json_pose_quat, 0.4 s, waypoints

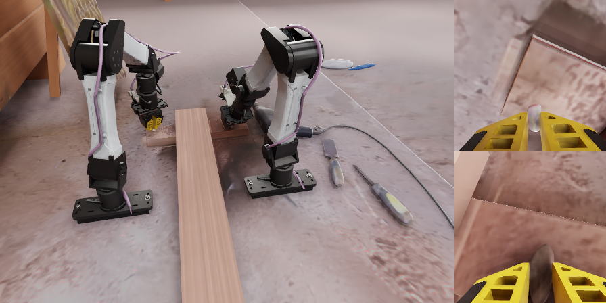R 321 -151 44, 59 16 -79, 25 -97 -1, 17. L 317 122 62, 5 2 -100, 43 -90 0, 9. Camera -666 57 632, 80 -16 -58, -20 -98 0
{"right": {"position": [0.321, -0.151, 0.044], "rotation": [0.043, -0.939, -0.117, -0.322], "gripper": 0.017}, "left": {"position": [0.317, 0.122, 0.062], "rotation": [0.006, -0.975, -0.221, -0.029], "gripper": 0.009}}

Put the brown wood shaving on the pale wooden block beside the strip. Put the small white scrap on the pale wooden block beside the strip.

{"right": {"position": [0.327, -0.144, 0.040], "rotation": [0.064, -0.927, -0.131, -0.345], "gripper": 0.013}, "left": {"position": [0.314, 0.120, 0.042], "rotation": [0.004, -0.976, -0.218, -0.020], "gripper": 0.005}}
